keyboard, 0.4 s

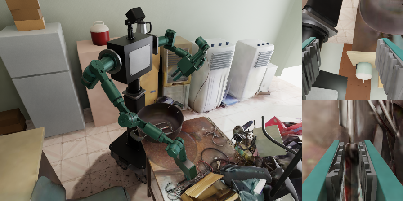R 217 990 635, 24 97 -5, 48 -17 -86, 12. L 170 618 1207, -69 72 -5, 19 12 -97, 45. Base. Camera 1015, 0 56 83, 100 0 0

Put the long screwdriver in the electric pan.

R> a22 s13 x8
